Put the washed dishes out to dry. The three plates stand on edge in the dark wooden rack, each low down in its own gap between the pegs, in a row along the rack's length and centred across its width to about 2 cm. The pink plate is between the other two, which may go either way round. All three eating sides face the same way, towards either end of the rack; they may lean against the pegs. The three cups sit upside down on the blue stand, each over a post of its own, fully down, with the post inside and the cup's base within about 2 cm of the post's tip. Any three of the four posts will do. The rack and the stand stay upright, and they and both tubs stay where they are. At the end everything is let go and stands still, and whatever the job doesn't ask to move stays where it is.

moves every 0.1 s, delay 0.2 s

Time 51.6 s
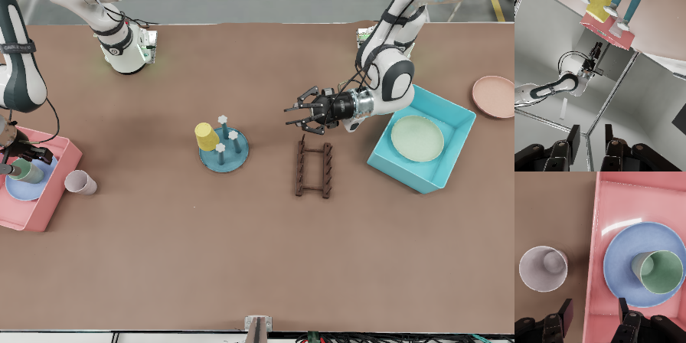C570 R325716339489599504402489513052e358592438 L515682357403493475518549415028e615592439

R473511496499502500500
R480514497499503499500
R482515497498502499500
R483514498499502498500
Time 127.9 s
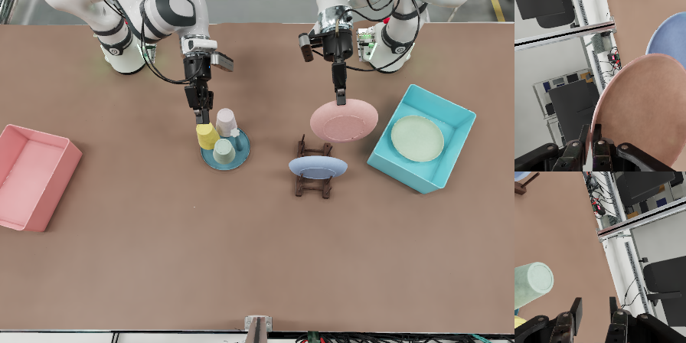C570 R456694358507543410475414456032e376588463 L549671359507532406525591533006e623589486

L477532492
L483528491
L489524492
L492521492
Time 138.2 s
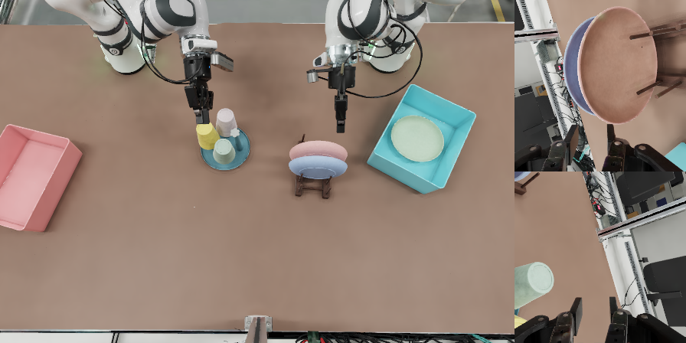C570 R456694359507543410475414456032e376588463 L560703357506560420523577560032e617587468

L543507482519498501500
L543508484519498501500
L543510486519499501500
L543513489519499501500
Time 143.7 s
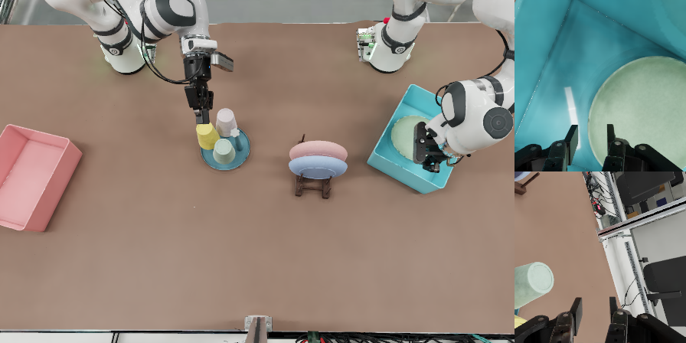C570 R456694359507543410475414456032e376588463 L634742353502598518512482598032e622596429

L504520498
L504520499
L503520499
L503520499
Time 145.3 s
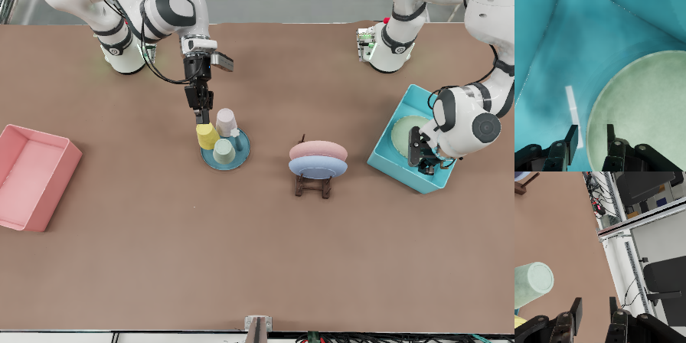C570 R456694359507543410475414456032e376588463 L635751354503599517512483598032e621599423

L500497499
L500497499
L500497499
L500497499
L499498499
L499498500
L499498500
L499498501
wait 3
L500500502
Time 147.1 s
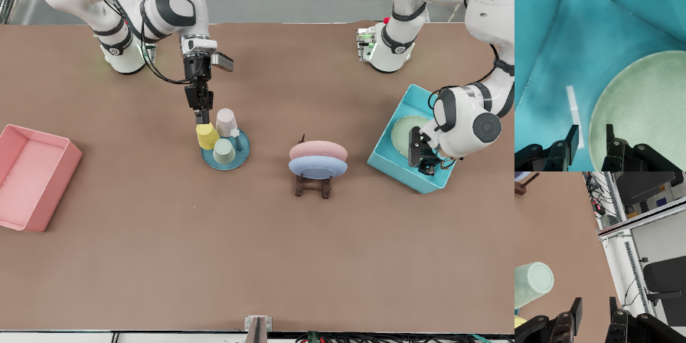C570 R456694359507543410475414456032e376588463 L635751353502599517512483598023e621599423

L499500500500500500489
L499502500500500500490
L499502500500500500490
L499502500
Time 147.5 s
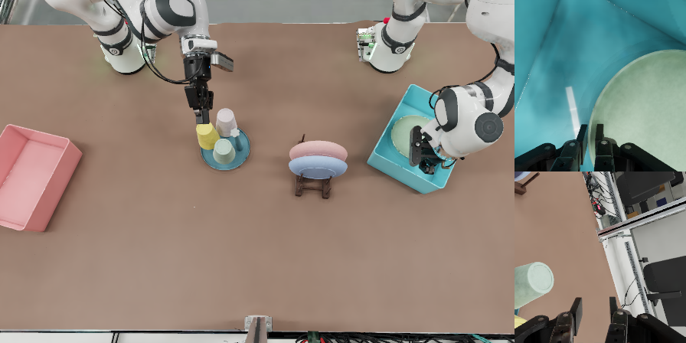C570 R456694359507543410475414456032e376588463 L636750354502599517512483598010e621599424

L499502500
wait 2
L500480500
L500459500
L500438499499499499490
L502422499496500498491
L506415498491501496494
L509415500487502494495
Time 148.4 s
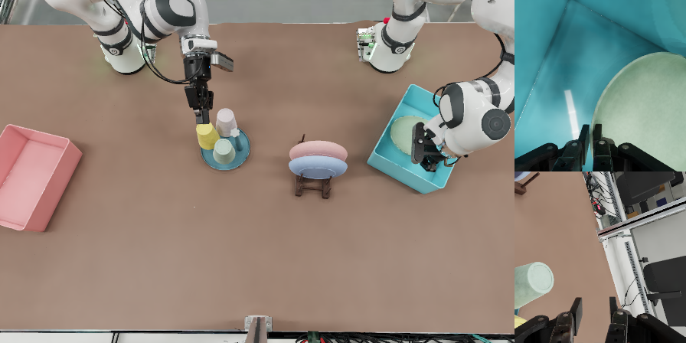C570 R456694359507543410475414456032e376588463 L634742354500598518512482598006e623596430

L508417505484502493495
L506421509482502493495
L491426510480503493495
L478431509479504493495
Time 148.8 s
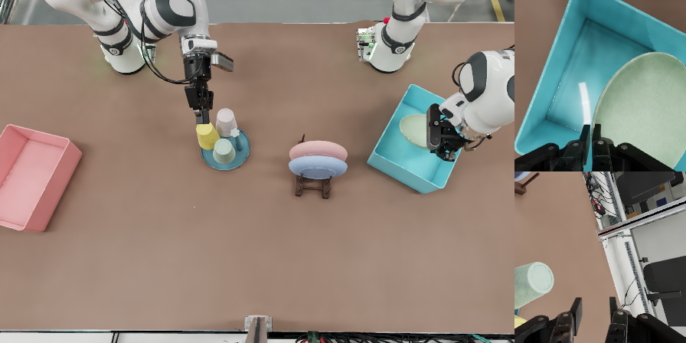C570 R456694359507543410475414456032e376588463 L634718350503600505514494599005e628589449

L461440506477504493495
L451448502475504492495
L450461500476504493495
L453470499478503493495
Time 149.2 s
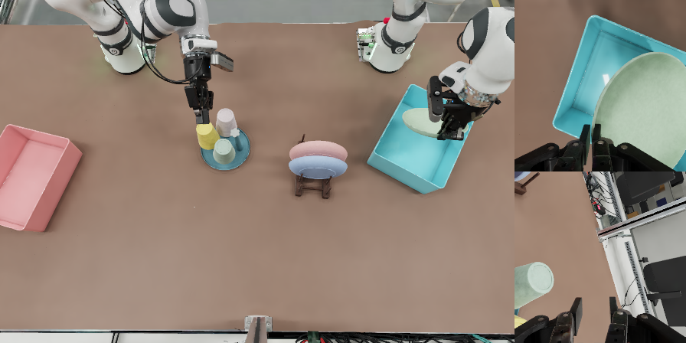C570 R456694359507543410475414456032e376588463 L627698351508599486517512598005e631587470

L458475498479503494495
L460477496480503495495
L460477496480503495495
L461477496480503495495
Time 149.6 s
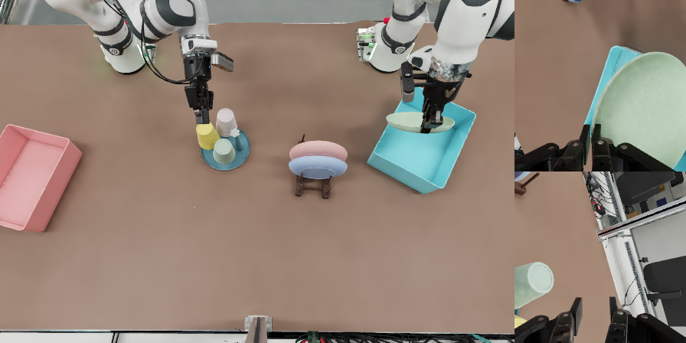C570 R456694359507543410475414456032e376588463 L611690351513593466521530593005e631588481

L461477498479503494495
L461477499479503494495
L461477501479504495495
L461478503479504495495
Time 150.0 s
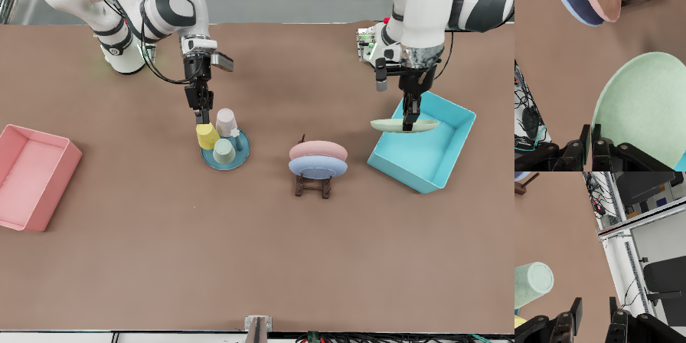C570 R456694359507543410475414456032e376588463 L597686351516586451525544586005e627589486

L460478505479504495495
L460478506479504496495
L459479509479504496495
L459480511479504496495
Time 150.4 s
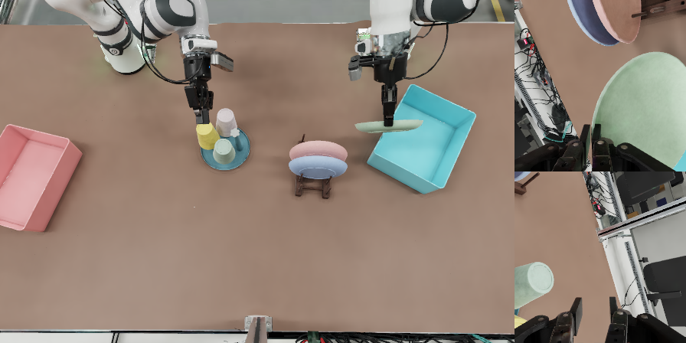C570 R456694359507543410475414456032e376588463 L583682352518575436530557576005e621590490

L460480512479504496495
L460481514480504496495
L461480515480504496495
L462480516480504496495
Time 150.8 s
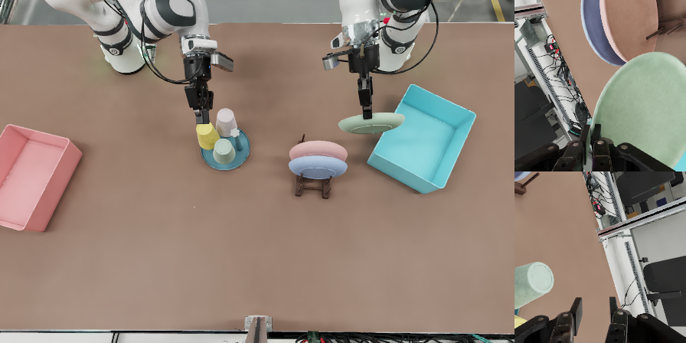C570 R456694359507543410475414456032e376588463 L569681357519563425535568565005e615592496

L460479516480504496495
L458478515480503496495e486512519
L456478515480504496495e485511515
L453481512481504497495
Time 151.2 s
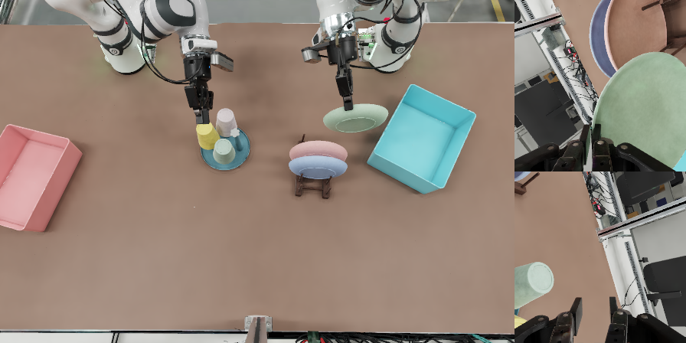C570 R456694359507543410475414456032e376588463 L558681364519551416539575554005e609596502

L450485510483504498495
L451488507484504498495
L461487501488504499495
L470493490490504500495
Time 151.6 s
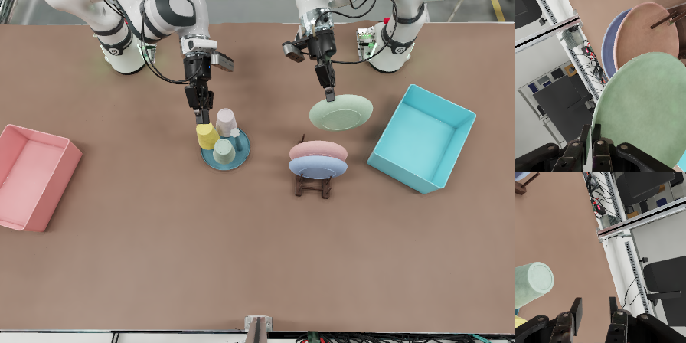C570 R456694359507543410475414456032e376588463 L546682370520537409544580542005e604599505

L479496482492504501495
L483500478493503501495
L484501479494503501495
L482499482495504501495
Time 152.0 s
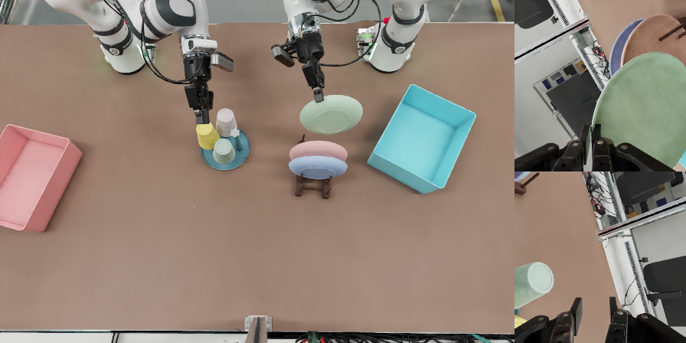C570 R456694359507543410475414456032e376588463 L540684370520530407546581536005e596601504

L480496486496505502495
L480494488496505502495
L480493490496505502495
L481493490496505502495
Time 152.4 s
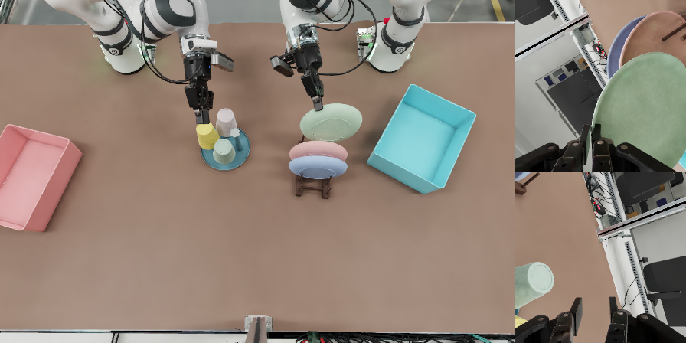C570 R456694359507543410475414456032e376588463 L540688366521527406546582534005e590603501

L482493489497505502495
L483492489497505503495
L483490490497505503495
L484488492497505503495
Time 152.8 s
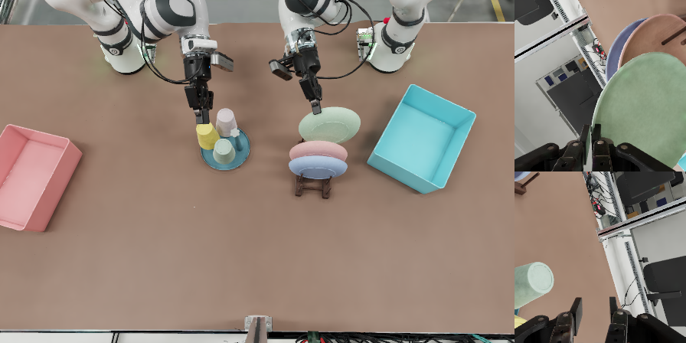C570 R456694359507543410475414456032e376588463 L539690364522527406547582534005e587603499

L483487494496505502495
L483487495496506502495
L483487495496506502495
L484486495496505502495
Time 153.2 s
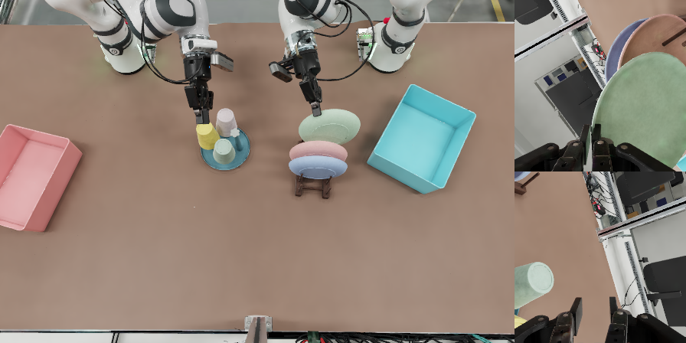C570 R456694359507543410475414456032e376588463 L539690363522527406546582534005e586603499

L487488495497504502495
L492490496498503501495
L496493497
L500496498
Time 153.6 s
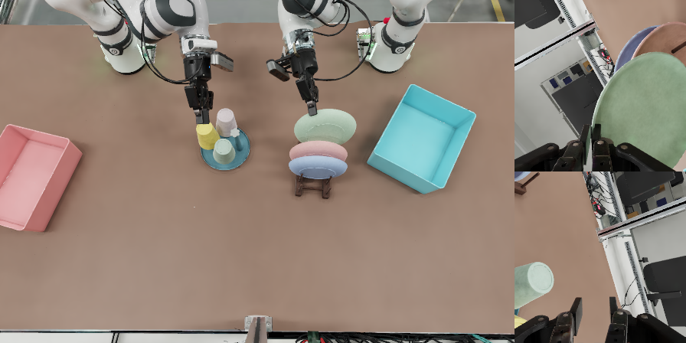C570 R456694359507543410475414456032e376588463 L536688363518525405546583531005e586603498

L501498500
hold
hold
hold
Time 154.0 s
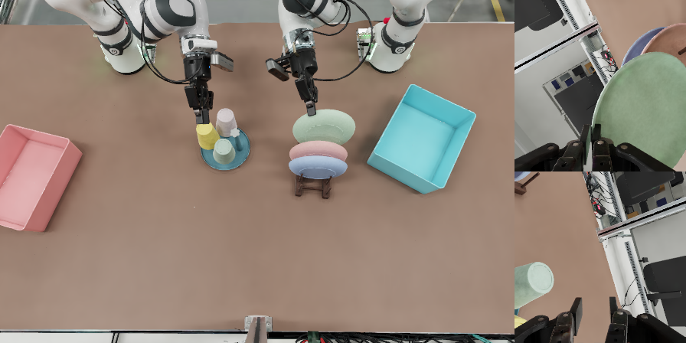C570 R456694359507543410475414456032e376588463 L535687362517525405546584530005e586603499

L501501502
L501501502
L501502502
L501502502
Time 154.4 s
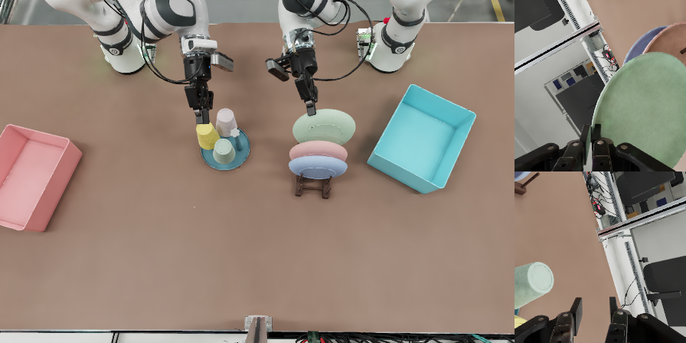C570 R456694359507543410475414456032e376588463 L535687362516524404546584529005e586604499

L502502502
L502502502
L502502501
L502501501
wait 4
L501503497500501499495
L501507494499502497495
L501508492499502497495
L500509491499503497495
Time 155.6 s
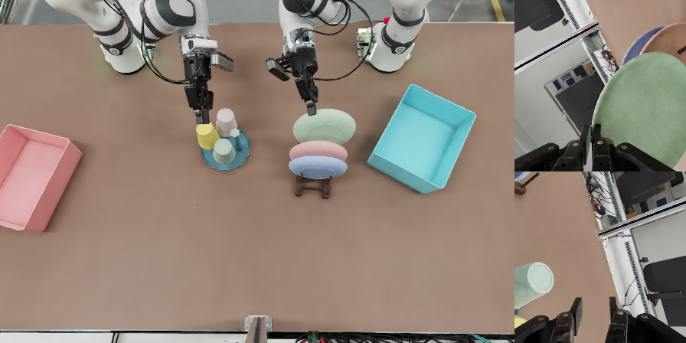C570 R456694359507543410475414456032e376588463 L535687362516524404547583529005e586604499

L499508491499502497495
L498506492498502498495
L497512495
L496519497
